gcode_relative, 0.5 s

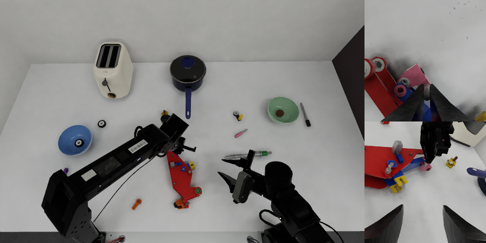R 222 -130 128, 51 74 -44, 82 -28 49, 42. L 327 27 61, 30 -20 -93, -35 -93 8, 5. Camera 56 -1 805, 44 1 -90, 0 -100 -1

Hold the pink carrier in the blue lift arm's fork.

T1 G91 G1 X0.0 Y0.0 Z0.0 A0.0 B0.0 C0.0 S42.4
T2 G91 G1 X3.3 Y-5.0 Z-2.6 A6.3 B1.5 C0.8 S0.0
